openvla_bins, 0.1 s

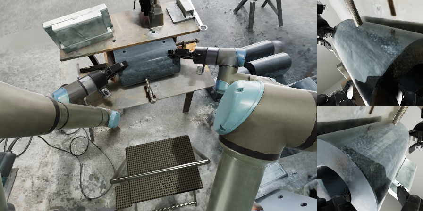R 62 -254 787, -92 -18 36, -39 13 -91, 76. L -171 -189 773, 66 -55 51, -52 16 84, 70. Camera 730, -5 -45 -89

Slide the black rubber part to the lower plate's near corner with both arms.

128 128 128 128 128 128 223 128 128 128 128 128 128 204
